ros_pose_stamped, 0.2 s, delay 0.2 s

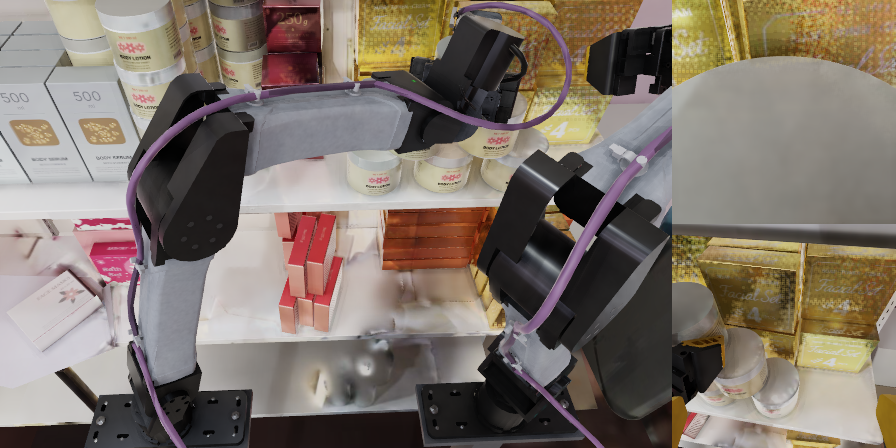R 247 -347 287, 89 16 -42, 17 -99 -1, 93. L 367 -196 185, 90 -30 -30, -32 -95 0, 90. Camera -245 8 567, 67 -2 -75, -4 -100 0
right_pose: {position: {x: 0.2472, y: -0.3465, z: 0.2871}, orientation: {x: -0.840, y: -0.071, z: -0.535, w: 0.049}}
right_gripper: {position: 0.0925}
left_pose: {position: {x: 0.3666, y: -0.1957, z: 0.1854}, orientation: {x: 0.797, y: -0.131, z: 0.582, w: 0.095}}
left_gripper: {position: 0.0901}

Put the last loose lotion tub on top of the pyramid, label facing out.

right_pose: {position: {x: 0.2473, y: -0.3462, z: 0.2869}, orientation: {x: -0.841, y: -0.071, z: -0.535, w: 0.049}}
right_gripper: {position: 0.0930}
left_pose: {position: {x: 0.3657, y: -0.1958, z: 0.1858}, orientation: {x: 0.799, y: -0.133, z: 0.579, w: 0.099}}
left_gripper: {position: 0.0930}
